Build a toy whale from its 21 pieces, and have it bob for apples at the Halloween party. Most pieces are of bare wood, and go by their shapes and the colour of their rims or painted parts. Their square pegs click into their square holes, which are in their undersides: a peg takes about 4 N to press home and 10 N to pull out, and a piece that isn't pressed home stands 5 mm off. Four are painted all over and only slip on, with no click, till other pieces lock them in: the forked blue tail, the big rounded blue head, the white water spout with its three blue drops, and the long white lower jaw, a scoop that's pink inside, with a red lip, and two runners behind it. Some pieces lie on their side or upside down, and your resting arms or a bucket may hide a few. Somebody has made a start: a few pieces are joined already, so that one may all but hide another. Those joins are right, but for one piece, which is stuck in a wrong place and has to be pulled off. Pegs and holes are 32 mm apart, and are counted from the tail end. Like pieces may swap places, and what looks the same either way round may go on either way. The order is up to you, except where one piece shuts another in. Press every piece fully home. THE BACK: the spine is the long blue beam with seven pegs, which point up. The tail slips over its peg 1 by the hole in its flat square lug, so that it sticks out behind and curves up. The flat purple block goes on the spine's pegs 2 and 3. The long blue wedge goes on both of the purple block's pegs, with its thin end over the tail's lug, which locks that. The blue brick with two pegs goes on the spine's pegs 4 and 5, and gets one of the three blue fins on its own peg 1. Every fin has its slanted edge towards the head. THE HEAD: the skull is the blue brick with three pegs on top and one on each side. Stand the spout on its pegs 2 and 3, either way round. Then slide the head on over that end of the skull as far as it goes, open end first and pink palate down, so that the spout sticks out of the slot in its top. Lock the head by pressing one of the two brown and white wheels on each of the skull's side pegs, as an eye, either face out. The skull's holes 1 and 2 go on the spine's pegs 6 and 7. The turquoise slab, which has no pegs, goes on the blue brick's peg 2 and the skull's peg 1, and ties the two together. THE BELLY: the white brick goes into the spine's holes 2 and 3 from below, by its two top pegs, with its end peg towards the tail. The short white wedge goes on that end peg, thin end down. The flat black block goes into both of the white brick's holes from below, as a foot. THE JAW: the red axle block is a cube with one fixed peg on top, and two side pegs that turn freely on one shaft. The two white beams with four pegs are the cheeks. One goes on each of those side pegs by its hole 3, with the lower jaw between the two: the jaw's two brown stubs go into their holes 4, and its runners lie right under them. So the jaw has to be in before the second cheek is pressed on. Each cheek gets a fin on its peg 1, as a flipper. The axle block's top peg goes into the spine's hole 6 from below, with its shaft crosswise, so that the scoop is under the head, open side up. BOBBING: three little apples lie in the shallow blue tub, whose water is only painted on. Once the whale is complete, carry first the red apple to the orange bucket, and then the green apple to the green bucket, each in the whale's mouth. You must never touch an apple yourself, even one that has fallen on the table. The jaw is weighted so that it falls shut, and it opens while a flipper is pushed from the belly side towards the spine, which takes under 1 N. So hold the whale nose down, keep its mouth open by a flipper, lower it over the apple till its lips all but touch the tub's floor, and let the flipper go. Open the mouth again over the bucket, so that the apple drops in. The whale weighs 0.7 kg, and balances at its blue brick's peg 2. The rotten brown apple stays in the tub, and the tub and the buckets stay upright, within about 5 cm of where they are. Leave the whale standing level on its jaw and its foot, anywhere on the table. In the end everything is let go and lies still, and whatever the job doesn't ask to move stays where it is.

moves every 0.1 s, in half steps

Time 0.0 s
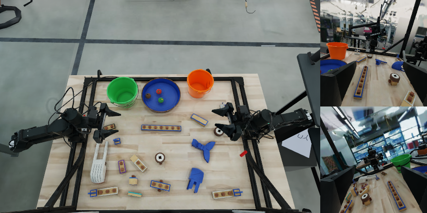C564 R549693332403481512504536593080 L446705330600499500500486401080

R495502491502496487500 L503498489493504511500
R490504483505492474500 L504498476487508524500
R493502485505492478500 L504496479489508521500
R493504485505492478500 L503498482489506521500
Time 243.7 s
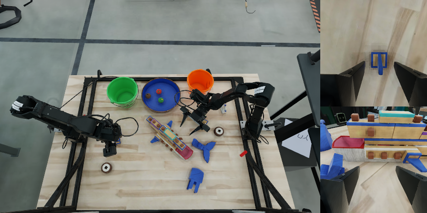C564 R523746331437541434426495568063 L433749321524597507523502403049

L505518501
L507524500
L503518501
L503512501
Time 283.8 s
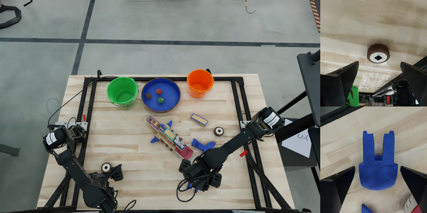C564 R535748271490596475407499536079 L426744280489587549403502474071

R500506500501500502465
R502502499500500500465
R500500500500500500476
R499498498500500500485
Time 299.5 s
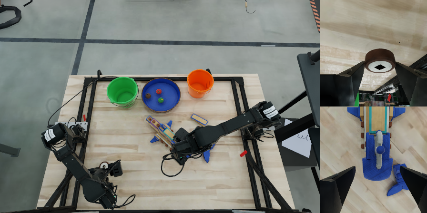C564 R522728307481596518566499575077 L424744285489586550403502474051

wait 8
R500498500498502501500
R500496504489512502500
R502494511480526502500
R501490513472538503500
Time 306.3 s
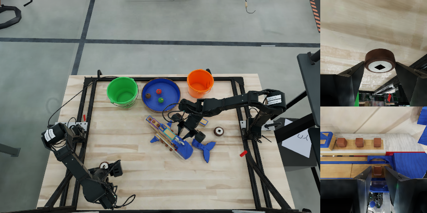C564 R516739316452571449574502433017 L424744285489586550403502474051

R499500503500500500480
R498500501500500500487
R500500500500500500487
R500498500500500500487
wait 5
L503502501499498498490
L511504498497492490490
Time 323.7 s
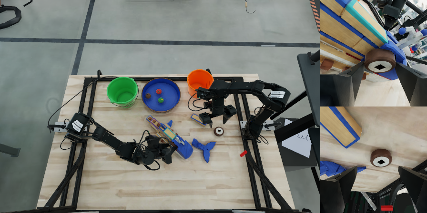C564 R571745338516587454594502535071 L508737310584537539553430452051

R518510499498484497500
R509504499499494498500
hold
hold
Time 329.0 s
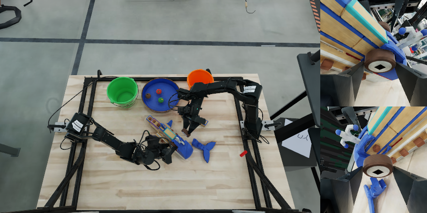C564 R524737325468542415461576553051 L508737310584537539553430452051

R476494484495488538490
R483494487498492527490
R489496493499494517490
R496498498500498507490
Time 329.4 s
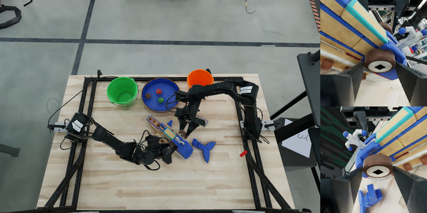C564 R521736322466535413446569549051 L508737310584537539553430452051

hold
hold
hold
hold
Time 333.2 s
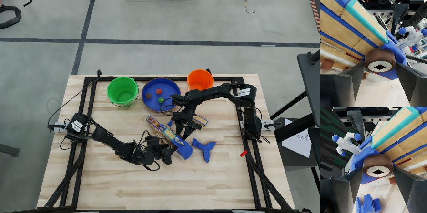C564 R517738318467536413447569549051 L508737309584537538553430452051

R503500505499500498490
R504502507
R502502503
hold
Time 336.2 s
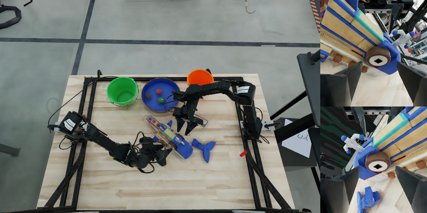C564 R519736323467535412446569548061 L501734308584537540553430452059

R501496509
R502496508
R502496508
R500498504
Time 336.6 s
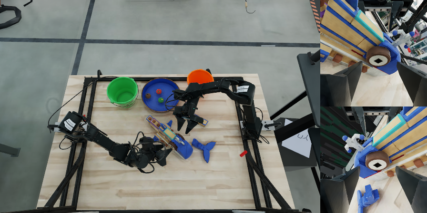C564 R519735325467535412446569548061 L501734308584537540553430452059

R499498503
hold
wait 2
R500466500
R500432500
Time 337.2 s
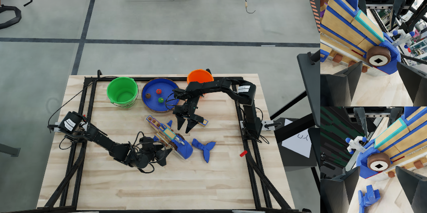C564 R519731325467535412446569548061 L501734308584537540553430452059

R500414500
R502414499
R502416499500500500487
R502416499500500500487
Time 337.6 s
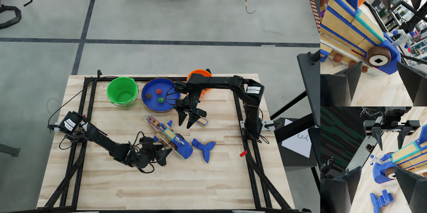C564 R519714325467535412446569548053 L501734308584537540553430452059

R500450500500500500492
R500482500
hold
hold
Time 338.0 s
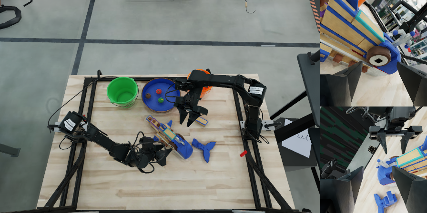C564 R519710325467535412446569548049 L501734308584537540553430452059

hold
hold
R501502497503496501500
R509508488509492504500
R518516473519482508500
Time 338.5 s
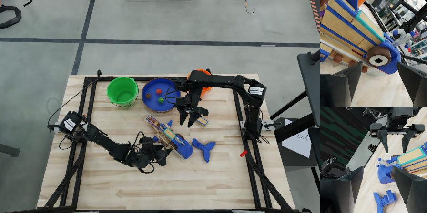C564 R520711323470538412443566548049 L501734308584537540553430452059

R528526462526474512500
R537534457535466519500
R546542452541458522500
R551546453546450526500
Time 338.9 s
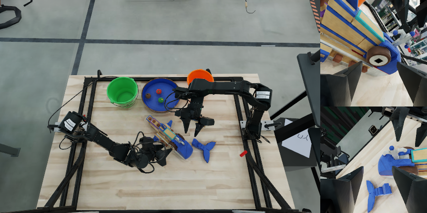C564 R528718314486556419423546545049 L501734308584537540553430452059

R558548456551444530500
R561552466555438533500
R559550474554432535500
R557550482554430535500
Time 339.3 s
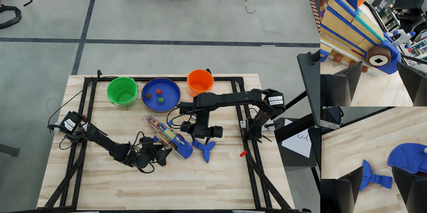C564 R541728308502581441402513516049 L501734308584537540553430452059

R553544491555428537500
R545540501555428537500
R537532508553426538500
R531526512552428536500
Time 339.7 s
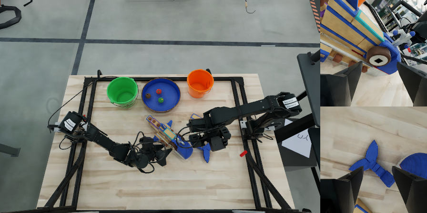C564 R549735308500597476407491465049 L501734308584537540553430452059

R524520516550432533500
R516512516547436532500
R512506516544442530500
R507502515540448527500
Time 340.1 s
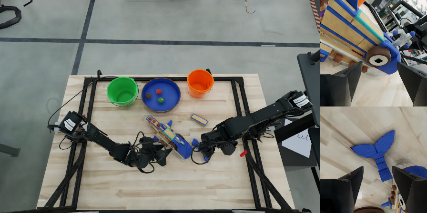C564 R553737311482598503433490426049 L501734308584537540553430452059

R503498512535456523500
R503496510530462519500
R500494507526470517500
R500496504519480512500
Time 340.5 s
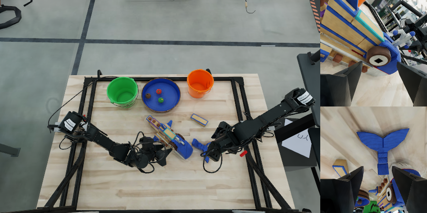C564 R553736313467593516454499411049 L501734308584537540553430452059

R499498503511488507500
R501498502504496502500
hold
hold
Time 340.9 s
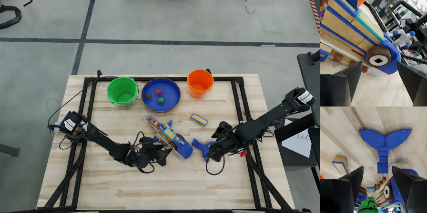C564 R553736313465592518457501410049 L501734308584537540553430452059

hold
hold
R489510497
R469534491
R458554488
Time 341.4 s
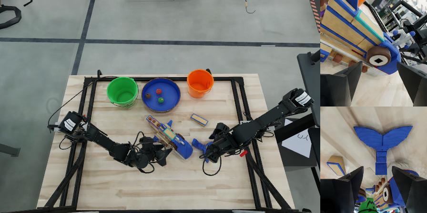C564 R549740312465592518457501410049 L501734308584537540553430452059

R466548490
R485524498
R497508499
hold
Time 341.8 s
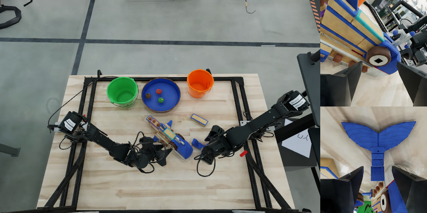C564 R546745312465592518457501410049 L501734308584537540553430452059

hold
hold
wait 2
R494510501
R490522503
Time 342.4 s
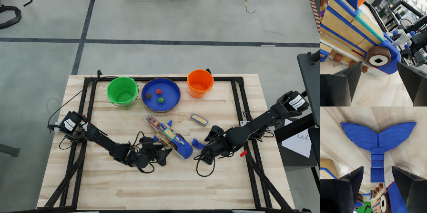C564 R545746312465592518457501410049 L501734308584537540553430452059

R489528504
R492516502
R494516501
R493522504
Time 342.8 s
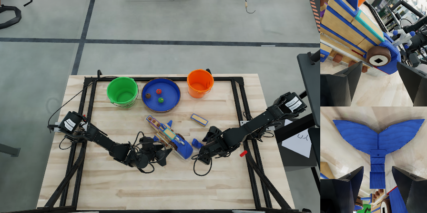C564 R544750312465592518457501410049 L501734308584537540553430452059

R491524505
R493520504
R495512503
R497508502
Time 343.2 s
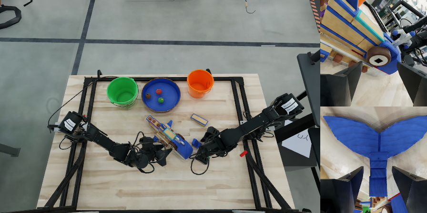C564 R542754313465592518457501410049 L501734308584537540553430452059

R498504501500500500464
R500502500500500500464
R500500500500500500476
R500500500500500500487
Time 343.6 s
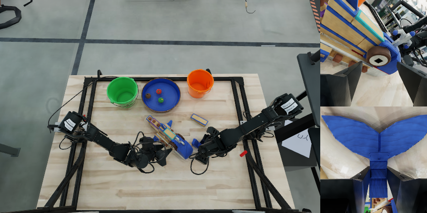C564 R542754313465592518457501410026 L501734308584537540553430452059

R500500500500500500487
R500500500500500500487
R513474494
R522444489
R528430488
R528432488
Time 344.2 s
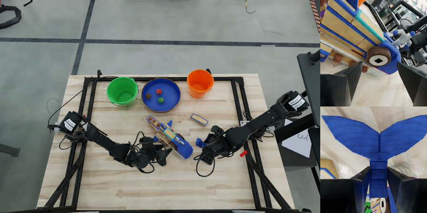C564 R547744311465592518457501410026 L501734308584537540553430452059

R527432486
R527430486
R528430488
R528430488
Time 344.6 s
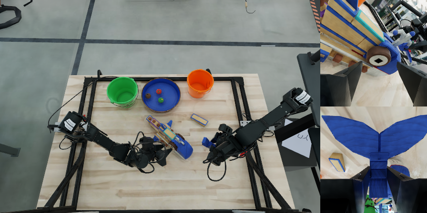C564 R552730308465592518457501410026 L501734308584537540553430452059

R528432488
R528432488
R515458493
R503484498
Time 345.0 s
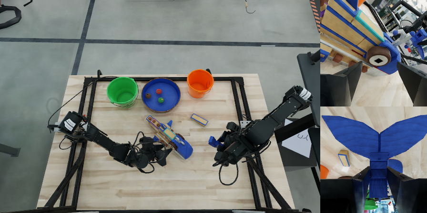C564 R556720306465592518457501410026 L501734308584537540553430452059

hold
hold
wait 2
R496498500498504501490
R493496500497510502490
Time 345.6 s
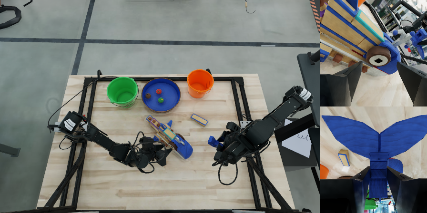C564 R555719307465592518456501410026 L501734308584537540553430452059

R488494500493518504490
R484492500490524506490
R480490502490528506490
R476488503488532507490
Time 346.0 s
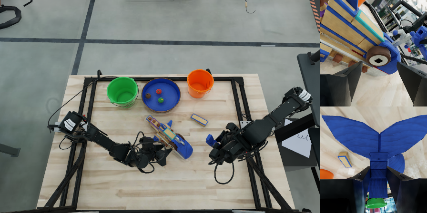C564 R552718307464592518441493419026 L501734308584537540553430452059

R473488502486538508490
R470488504485542509490
R465486505483546510490
R462484507481550511490
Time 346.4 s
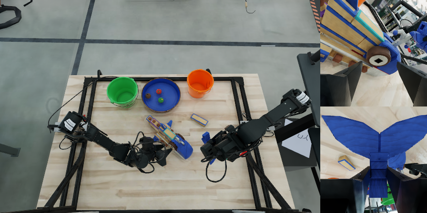C564 R545715308464591520421481442026 L501734308584537540553430452059

R460484508479552512490
R460486510478556513490
R456484512478558513490
R454484516476560514490
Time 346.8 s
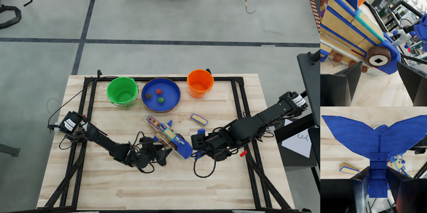C564 R536712311463591521408467480026 L501734308584537540553430452059

R452484517476562514490
R451486520476564514490
R451486523475564517490
R451488527476564519490
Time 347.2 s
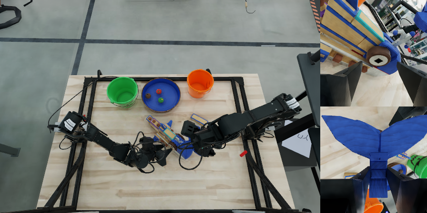C564 R526709316463590523413458526026 L501734308584537540553430452059

R450490530475566517490
R449488531474566518490
R450488533475566520490
R452492536475566520490
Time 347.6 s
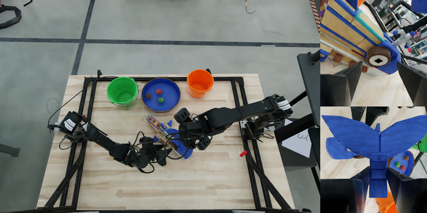C564 R517707323462589525442456568026 L501734308584537540553430452059

R454494540475566520490
R453492542477564521490
R456494543477562521490
R458494542477558521490
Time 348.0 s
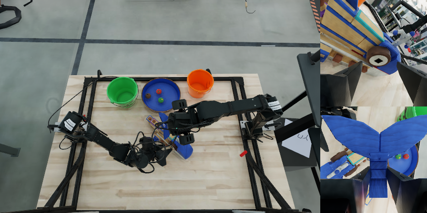C564 R508706331462588529483463591026 L501734308584537540553430452059

R461496544479558520490
R465498542478556518490
R466500541480552517490
R470498544481550519490
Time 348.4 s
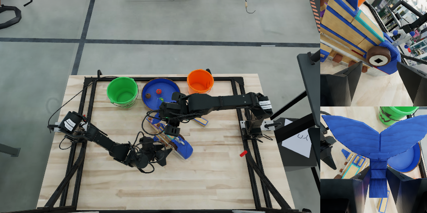C564 R501706340462587531523476594026 L501734308584537540553430452059

R474500542483546518490
R474500539484542516490
R477500535485538514490
R481500530487534513490
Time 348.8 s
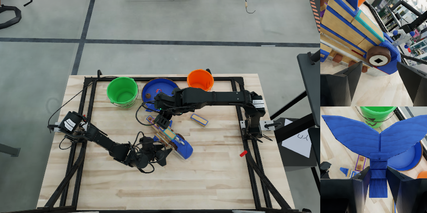C564 R496706348462586533552490585026 L501734308584537540553430452059

R484500528490528511490
R487500524492524510490
R491500520493520509490
R494500513494514506490
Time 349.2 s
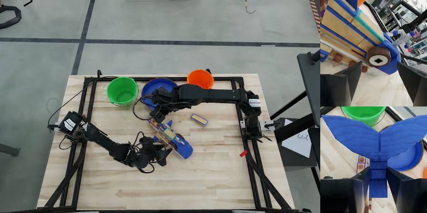C564 R494707352463586535565497576026 L501734308584537540553430452059

R497500507498508504490
R498498504
hold
hold
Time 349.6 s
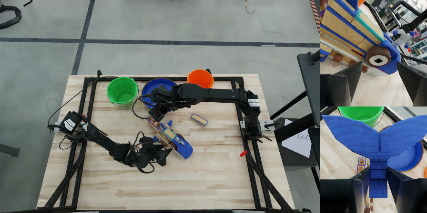C564 R494706353463586535567498574026 L501734308584537540553430452059

hold
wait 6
R488514503
R453548507
R417584513
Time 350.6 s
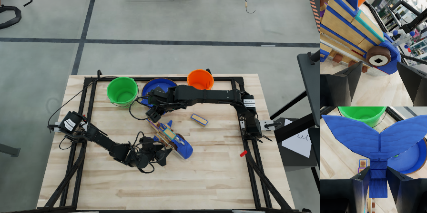C564 R488713354463586535567498574026 L501734308584537540553430452059

R403610517
R414610517
R443576511
R475532506
